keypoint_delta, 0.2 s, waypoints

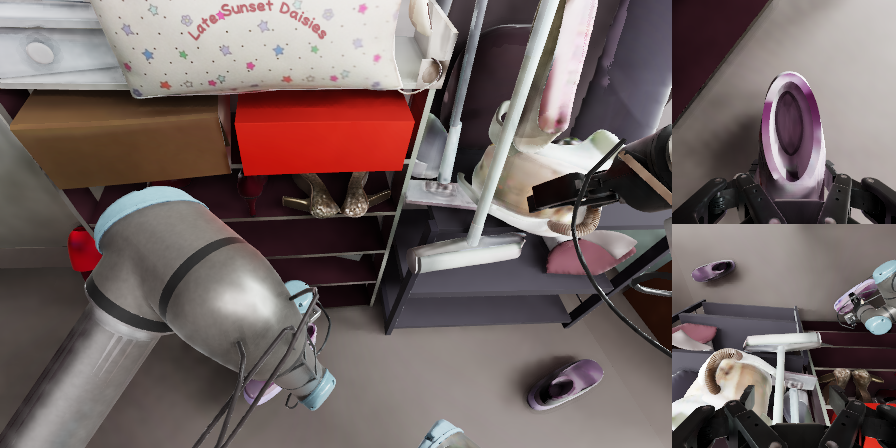R 325 337 327, -6 87 49, -99 1 -13, 87. L -74 1010 345, -9 99 -8, 73 1 -68, 72. Camera 1134, 4 77 63, 100 -6 0

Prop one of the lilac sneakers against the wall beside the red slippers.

R510530490 L405483515428493508512495472
